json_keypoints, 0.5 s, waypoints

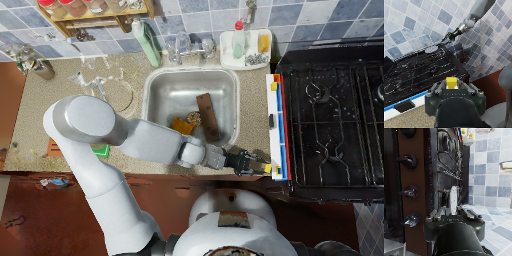R 180 -639 434, 96 0 -29, 29 0 96, 30. L 240 -120 497, -11 -87 -49, -93 26 -26, 29. Camera 148 7 1363, 26 16 -95, 3 -99 -16
{"right": {"points": [65.3, -638.7, 469.6, 172.8, -639.0, 410.7, 187.3, -639.1, 458.2]}, "left": {"points": [253.0, -16.3, 555.1, 217.2, -113.9, 490.3, 263.1, -126.8, 503.3]}}

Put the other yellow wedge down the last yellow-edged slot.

{"right": {"points": [65.2, -638.5, 469.4, 172.7, -638.8, 410.8, 187.1, -639.0, 457.7]}, "left": {"points": [243.7, -50.2, 548.9, 228.5, -154.7, 491.1, 248.3, -156.8, 493.1]}}
